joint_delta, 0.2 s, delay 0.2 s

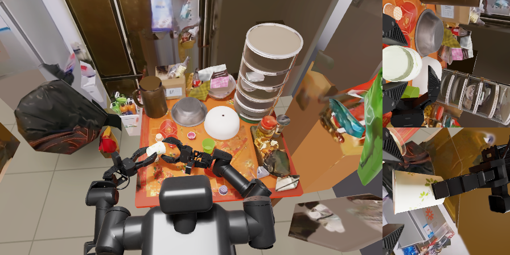R joints -28 -21 45 -73 28 -39 10, 480 127 155, 34 94 1, 46 -18 87, 95. L joints 13 22 16 -126 30 37 -44, 448 171 176, 66 -73 -19, -69 -68 23, 59. Camera -142 -22 1224, 57 -2 -82, -6 -100 -2

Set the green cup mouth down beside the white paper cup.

R548425476433472483505499 L499530499479494524501498
